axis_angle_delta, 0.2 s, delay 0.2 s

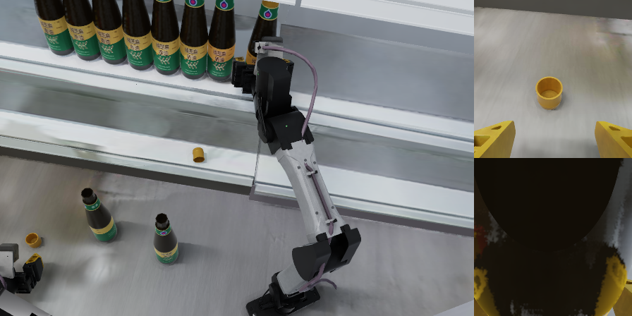R 442 -302 474, 91 -36 -20, -37 -93 1, 78. L 359 364 73, 81 -37 -45, -40 -92 2, 59. Camera -130 81 1108, 46 -30 -84, -41 -91 10

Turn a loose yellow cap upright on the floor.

right position: -2.8 1.3 0.7; rotation: -0.07 -0.72 0.69 1.5; gripper: 7.8
left position: 1.9 -0.1 -1.2; rotation: 0.72 -0.49 0.49 0.4; gripper: 6.0
